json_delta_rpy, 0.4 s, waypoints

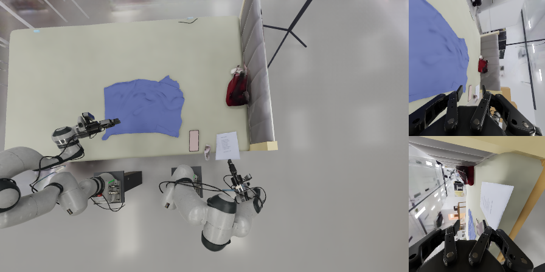R 107 -633 104, 92 28 -26, -26 -6 -96, 64. L 422 99 234, 30 -91 -30, 0 -31 95, 55. Camera 183 -469 1315, 10 0 -100, -6 -100 -1

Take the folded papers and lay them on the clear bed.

{"right": {"position": {"x": -14.2, "y": -25.0, "z": -69.2}, "rotation": {"roll": 2.7, "pitch": -11.0, "yaw": -2.3}}, "left": {"rotation": {"roll": 0.6, "pitch": 0.2, "yaw": -0.1}, "grip": 0.61}}
